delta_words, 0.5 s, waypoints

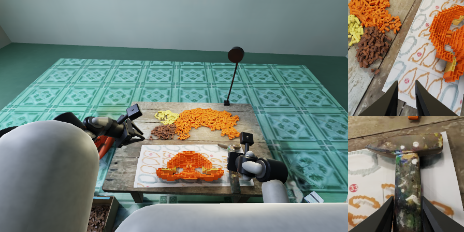R 229 622 357, -7 80 60, 98 18 -12, 32. L -129 504 391, 66 71 26, 37 0 -93, 20. Base. Camera 641, -1 71 70, 100 1 0

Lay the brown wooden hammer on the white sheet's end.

R right 1 up 5 away 6 tipaway 1 tipright 1 open 12 L right 0 open 1 B500500500
